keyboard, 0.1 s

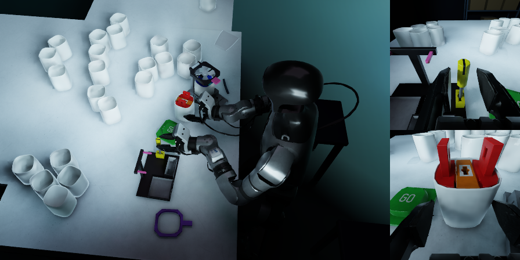R -14 1039 810, -88 31 36, 38 1 92, 79. L -116 981 618, -97 17 17, 18 0 98, 36. Camera 1090, 0 83 56, 100 0 0

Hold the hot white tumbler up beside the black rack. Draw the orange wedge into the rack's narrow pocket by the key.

R> a5 f2 w2 L> a1
